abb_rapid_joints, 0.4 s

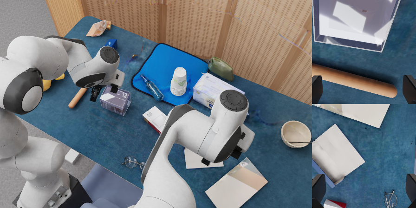R joints -1 -42 -1 -153 0 112 45, 331 -260 318, 2 0 -100, -100 2 -2, 85. L joints 22 -3 -20 -152 34 144 -2, 409 314 118, -2 35 -94, -94 -32 -10, 85. Camera -118 -309 1319, 43 26 -86, 52 -86 0
T_ROB_R: MoveAbsJ [-1.0,-41.7,-1.0,-152.9,-0.5,112.0,45.1], vmax, fine, tool0;
T_ROB_R: g_MoveTo 85.0;
T_ROB_L: MoveAbsJ [21.6,-2.5,-19.7,-151.8,34.3,144.1,-1.6], vmax, fine, tool0;
T_ROB_L: g_MoveTo 84.7;

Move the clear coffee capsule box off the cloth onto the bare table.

T_ROB_L: MoveAbsJ [22.0,7.1,-19.0,-147.7,43.4,145.5,-17.1], vmax, fine, tool0;
T_ROB_L: g_MoveTo 84.9;
